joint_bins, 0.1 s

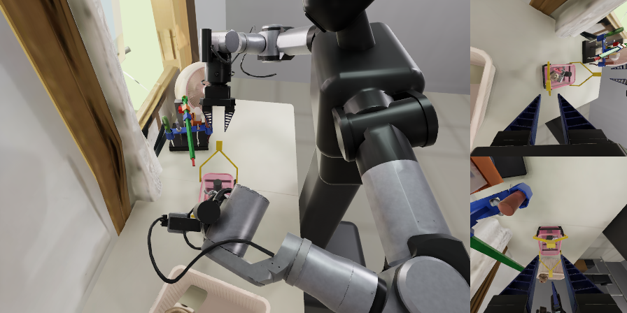R joints -55 -52 32 -106 -87 88 50, 356 -84 221, -3 38 -92, -100 -8 0, 46. L joints 12 76 16 -121 101 64 64, 312 274 216, 31 -51 -80, 7 -83 56, 37. Camera 215 637 828, 8 -70 -71, -99 -12 1

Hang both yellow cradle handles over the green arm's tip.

129 129 129 128 129 127 128 114 126 128 124 128 127 127 127 94
